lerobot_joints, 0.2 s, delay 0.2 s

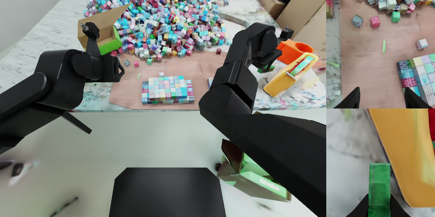R joints -50 -11 -39 -57 65 -43 82, 630 -390 54, -8 -60 -80, -92 -27 29, 19. L joints 38 -44 -53 128 50 58 -65, 533 180 133, 65 -23 -73, -15 -97 17, 49. Torso joints 152. Base. Camera 218 25 442, 50 0 -87, 0 -100 0
{"right_j1.pos": -50.4, "right_j2.pos": -10.7, "right_j3.pos": -39.0, "right_j4.pos": -57.3, "right_j5.pos": 65.1, "right_j6.pos": -43.1, "right_j7.pos": 82.1, "right_grip.pos": 19, "left_j1.pos": 37.9, "left_j2.pos": -44.2, "left_j3.pos": -52.5, "left_j4.pos": 128.2, "left_j5.pos": 50.2, "left_j6.pos": 58.1, "left_j7.pos": -64.5, "left_grip.pos": 49, "t1.pos": 152.3, "forward.pos": 0.0, "left.pos": 0.0, "turn_left.pos": 0.0}

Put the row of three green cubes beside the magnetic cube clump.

{"right_j1.pos": -51.4, "right_j2.pos": -11.7, "right_j3.pos": -40.9, "right_j4.pos": -58.1, "right_j5.pos": 66.7, "right_j6.pos": -42.1, "right_j7.pos": 80.8, "right_grip.pos": 0, "left_j1.pos": 37.9, "left_j2.pos": -44.2, "left_j3.pos": -52.5, "left_j4.pos": 128.2, "left_j5.pos": 50.2, "left_j6.pos": 58.1, "left_j7.pos": -64.5, "left_grip.pos": 50, "t1.pos": 152.3, "forward.pos": 0.0, "left.pos": 0.0, "turn_left.pos": 0.0}
